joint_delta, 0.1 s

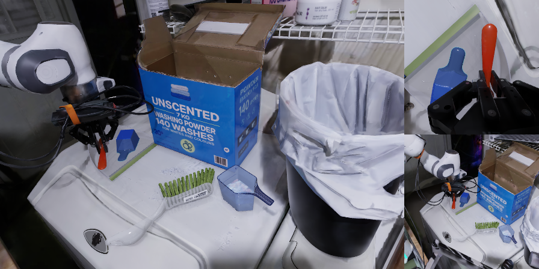R joints -5 -4 18 -147 3 144 -45, 427 97 35, -3 0 -100, -82 57 3, 17. Camera 195 -501 443, 62 54 -57, 61 -79 -8

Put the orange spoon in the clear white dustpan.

R496526499499474540512483
